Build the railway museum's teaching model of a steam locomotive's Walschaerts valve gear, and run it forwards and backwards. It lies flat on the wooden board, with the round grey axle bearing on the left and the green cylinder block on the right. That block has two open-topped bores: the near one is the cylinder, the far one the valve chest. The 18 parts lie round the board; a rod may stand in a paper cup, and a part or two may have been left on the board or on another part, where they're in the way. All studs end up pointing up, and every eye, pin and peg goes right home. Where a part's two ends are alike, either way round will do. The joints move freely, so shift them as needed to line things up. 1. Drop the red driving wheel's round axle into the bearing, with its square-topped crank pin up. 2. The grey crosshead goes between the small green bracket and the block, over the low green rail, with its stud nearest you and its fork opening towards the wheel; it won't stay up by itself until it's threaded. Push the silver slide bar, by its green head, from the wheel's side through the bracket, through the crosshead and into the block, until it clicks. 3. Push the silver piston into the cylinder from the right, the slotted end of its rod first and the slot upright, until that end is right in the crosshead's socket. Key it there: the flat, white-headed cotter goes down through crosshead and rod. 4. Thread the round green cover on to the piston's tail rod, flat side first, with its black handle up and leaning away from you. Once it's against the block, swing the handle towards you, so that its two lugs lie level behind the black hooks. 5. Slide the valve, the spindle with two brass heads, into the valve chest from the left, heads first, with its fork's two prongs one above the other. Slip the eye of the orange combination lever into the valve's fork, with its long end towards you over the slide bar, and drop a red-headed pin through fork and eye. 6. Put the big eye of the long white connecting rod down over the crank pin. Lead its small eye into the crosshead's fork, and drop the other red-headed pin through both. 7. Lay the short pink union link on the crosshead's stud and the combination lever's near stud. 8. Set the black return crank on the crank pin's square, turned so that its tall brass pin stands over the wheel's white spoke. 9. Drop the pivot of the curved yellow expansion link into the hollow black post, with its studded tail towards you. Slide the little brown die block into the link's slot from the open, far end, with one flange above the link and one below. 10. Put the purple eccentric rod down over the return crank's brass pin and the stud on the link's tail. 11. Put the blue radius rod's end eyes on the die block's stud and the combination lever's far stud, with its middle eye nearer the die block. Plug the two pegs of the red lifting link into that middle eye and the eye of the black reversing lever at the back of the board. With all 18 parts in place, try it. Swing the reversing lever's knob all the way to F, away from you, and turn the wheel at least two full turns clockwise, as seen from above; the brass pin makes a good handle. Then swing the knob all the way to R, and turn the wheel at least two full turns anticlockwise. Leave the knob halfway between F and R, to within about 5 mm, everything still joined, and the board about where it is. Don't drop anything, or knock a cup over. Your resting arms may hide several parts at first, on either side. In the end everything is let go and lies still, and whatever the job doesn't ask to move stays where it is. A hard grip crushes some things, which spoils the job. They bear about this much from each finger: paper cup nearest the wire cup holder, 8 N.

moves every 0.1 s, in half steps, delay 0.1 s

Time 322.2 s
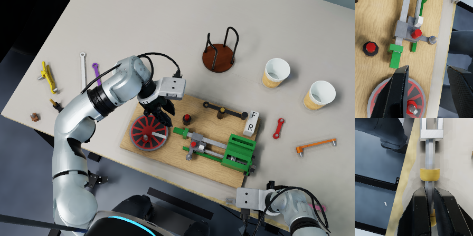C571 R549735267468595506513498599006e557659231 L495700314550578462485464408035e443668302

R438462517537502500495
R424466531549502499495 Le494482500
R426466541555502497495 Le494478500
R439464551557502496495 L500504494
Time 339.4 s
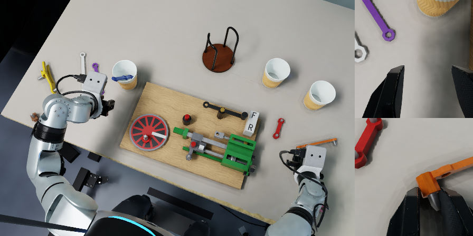C571 R587737304513558580599501483017e551684243 L439722339508586550599498487043e420688283

L382556529494428502500
L413538519496452506500
L451518507498476505500
L481502501501494502500
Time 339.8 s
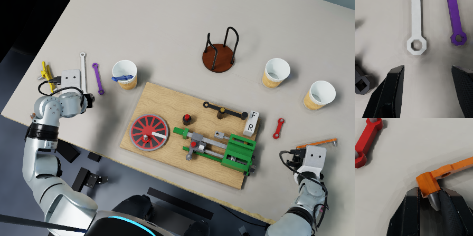C571 R587737304513558580599501483017e551684243 L428728342494587549599499512043e419688282

L489500500
L490500498
L488500498
L491500499
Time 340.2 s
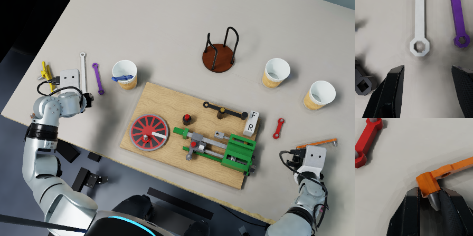C571 R587737304513558580599501483017e551684243 L427728342494587549599499513043e419688282

L496500500
L495500498
hold
hold
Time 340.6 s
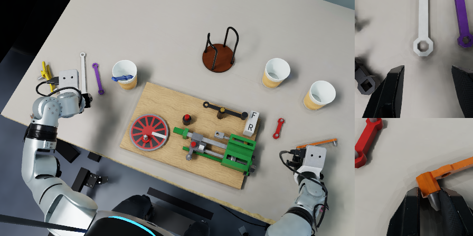C571 R587737304513558580599501483016e551684242 L426729342493587549599500514043e418688282

hold
hold
R496484491
R492468480501498497490
R480462478501486487490
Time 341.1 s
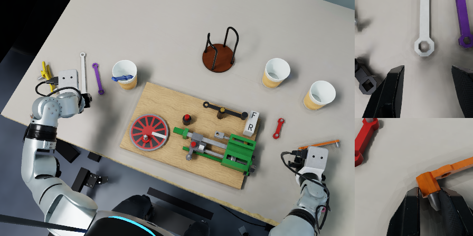C571 R589734301516558580598498481016e553681239 L426728342493587549599500514043e418688282

R467468488500472478490
R470470486501462465490
R478470483502458458490
R480472482502454454490
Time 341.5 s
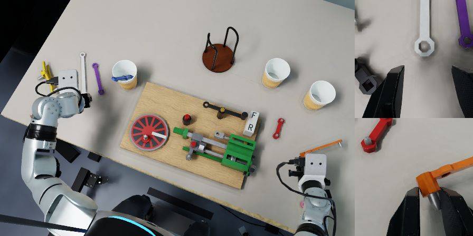C571 R586727297511555583597476503016e557674231 L426728342493587549599500514043e418688282

R481480480500454454490
R482484477500456454490
R482486477500456454490
R484490476500456452490
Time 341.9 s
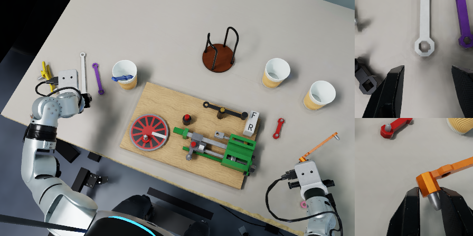C571 R585724293506553584585453524016e557672228 L426728342493587549599500514043e418688282

R486494476500456452490
R488498472500458452490
R488500470500458452490
R488502470500456452490
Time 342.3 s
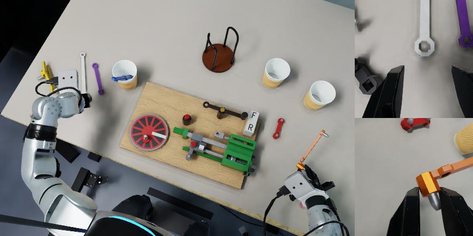C571 R583723289498552585555429545016e557672226 L426728342493587549599500514043e418688282

R490502470500456452490
R490504470498458453490
R485506469499458455490
R487504469498458453490
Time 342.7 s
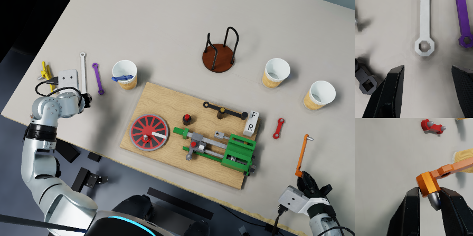C571 R581722285492553584524419553016e557671226 L426728342493587549599500514043e418688282

R491504467498458453490
R490504470498458453490
R488508470498458453490
R490506470497458451490
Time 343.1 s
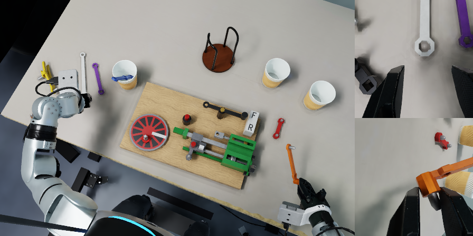C571 R579722279486557581481418554016e558668224 L426728342493587549599500514043e418688282

R488506472499456451490
R488508472500456452490
R487510473500456452490
R488512472500458452490
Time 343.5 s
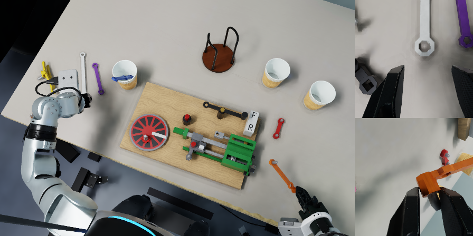C571 R578722275483561578450427546016e557665221 L426728342493587549599500514043e418688282

R488514472500458452490
R487520473500456452490
R487522473500456452490
R488522472500456452490
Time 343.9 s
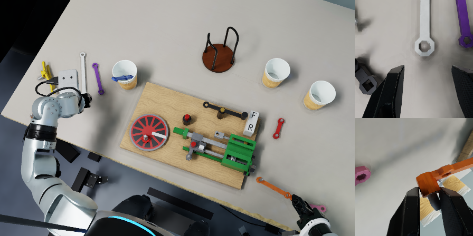C571 R575725270483566573418449527016e557663218 L426728342493587549599500514043e418688282

R488520470500458452490
R492514480500472468490
R496508491500486485490
R498506496
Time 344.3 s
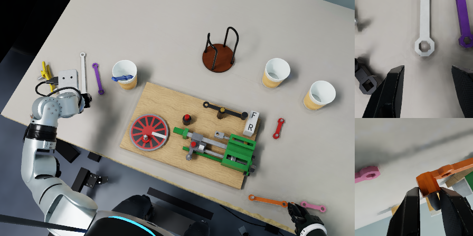C571 R574726267483568571408464513016e556663216 L426728342493587549599500514043e418688282

R500506496
R498506494
R498506494
R498504496
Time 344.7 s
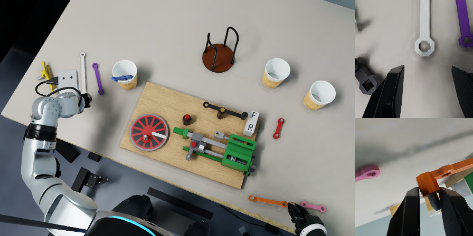C571 R574727267483569571408464513016e556663216 L426728342493587549599500514043e418688282

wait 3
R500506500497500499490
R501512502
R501512502
R504512500496500500490
